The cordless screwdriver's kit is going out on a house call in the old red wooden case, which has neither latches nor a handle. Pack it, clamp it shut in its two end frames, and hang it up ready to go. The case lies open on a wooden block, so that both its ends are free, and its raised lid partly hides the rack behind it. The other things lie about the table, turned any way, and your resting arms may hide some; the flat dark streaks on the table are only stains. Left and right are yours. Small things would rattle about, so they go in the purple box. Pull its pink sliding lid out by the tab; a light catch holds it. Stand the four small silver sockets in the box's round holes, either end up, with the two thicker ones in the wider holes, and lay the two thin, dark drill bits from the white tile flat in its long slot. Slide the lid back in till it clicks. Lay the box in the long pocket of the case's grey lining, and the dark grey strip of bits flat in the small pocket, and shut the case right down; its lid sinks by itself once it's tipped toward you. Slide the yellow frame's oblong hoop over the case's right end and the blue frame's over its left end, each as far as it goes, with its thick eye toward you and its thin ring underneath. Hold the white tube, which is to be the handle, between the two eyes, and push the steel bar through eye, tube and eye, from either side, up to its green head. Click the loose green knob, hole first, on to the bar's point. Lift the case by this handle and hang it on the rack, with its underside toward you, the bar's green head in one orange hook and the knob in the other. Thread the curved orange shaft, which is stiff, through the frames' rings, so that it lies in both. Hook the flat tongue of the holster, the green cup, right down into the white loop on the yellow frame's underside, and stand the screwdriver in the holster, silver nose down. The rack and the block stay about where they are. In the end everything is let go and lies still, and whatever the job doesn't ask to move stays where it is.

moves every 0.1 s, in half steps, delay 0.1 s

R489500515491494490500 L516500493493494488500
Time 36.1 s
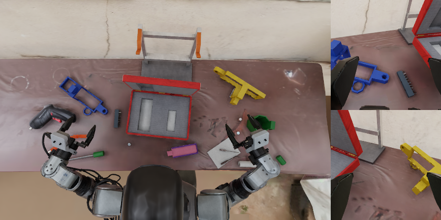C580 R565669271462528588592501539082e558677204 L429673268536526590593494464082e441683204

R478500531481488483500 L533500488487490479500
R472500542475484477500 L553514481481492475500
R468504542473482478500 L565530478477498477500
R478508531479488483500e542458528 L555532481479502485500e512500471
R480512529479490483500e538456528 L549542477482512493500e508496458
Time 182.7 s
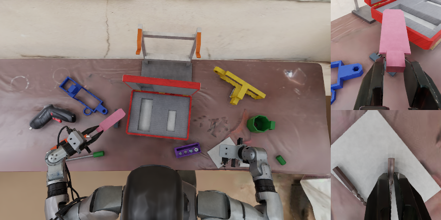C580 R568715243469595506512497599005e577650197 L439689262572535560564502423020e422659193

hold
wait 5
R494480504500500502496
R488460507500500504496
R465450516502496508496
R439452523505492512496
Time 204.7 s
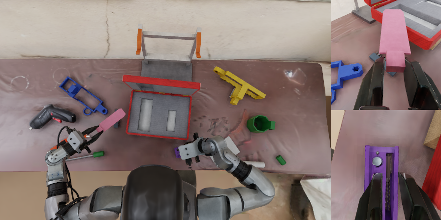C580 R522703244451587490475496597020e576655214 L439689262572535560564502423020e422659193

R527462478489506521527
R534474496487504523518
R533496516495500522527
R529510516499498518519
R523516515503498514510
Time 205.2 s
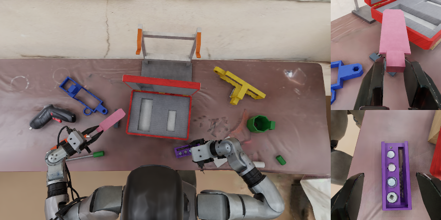C580 R528699241439578485478501597061e578650207 L439689262572535560564502423020e422659193

R521518511500498508500
R516516505500498506500
R510514503500498504500
R508514504500498506500e500500506
R506516506500498506500e499502510
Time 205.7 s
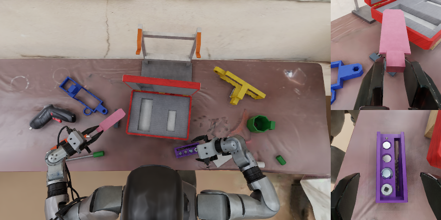C580 R531702243435574485476498597067e577653207 L439689262572535560564502423020e422659193

R506516506500500508500
R502512504500500508500
R500506502
hold
hold
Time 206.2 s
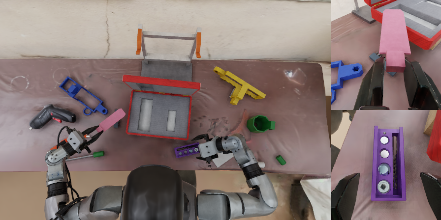C580 R532704244432572486475496597067e576655208 L439689262572535560564502423020e422659193

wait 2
R490512497
R480520495
R482520495
R486518495
R486516497
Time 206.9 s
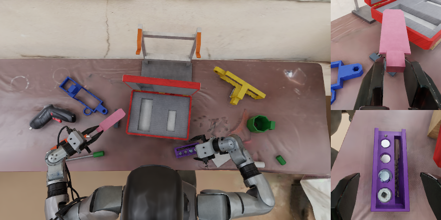C580 R529707243432572485475496597067e575657208 L439689262572535560564502423020e422659193

R484516497
R488512497
R490510497
R490510499
R488512497
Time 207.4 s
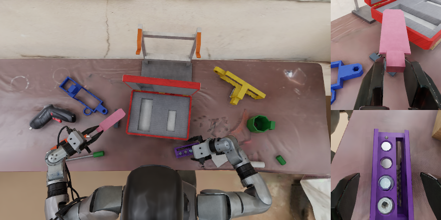C580 R527710243432572485475496597067e574659208 L439689262572535560564502423020e422659193

R488512497
R492508498
R496504500
hold
hold
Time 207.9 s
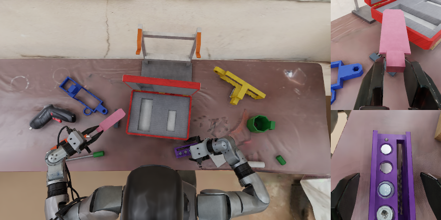C580 R525711242432572485474496597067e574660209 L439689262572535560564502423020e422659193

hold
R498500500500502500460
R498500500500500500460
R498500498500500500460
R500500498500500502460
R500500498500500502460
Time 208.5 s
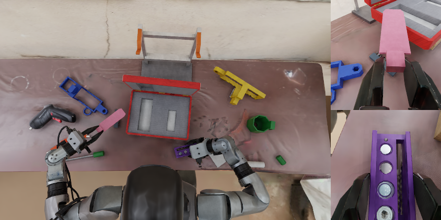C580 R525711243432572485475496597044e574660209 L439689262572535560564502423020e422659193

R500500498500500500460
hold
hold
hold
hold
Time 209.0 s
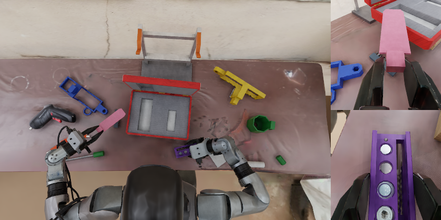C580 R525711243432572485475496597044e574660209 L439689262572535560564502423020e422659192

L515494487504506498490
L530490472506512494490
L548490455508522492490
L557492445508526494490
L546496455508522496490
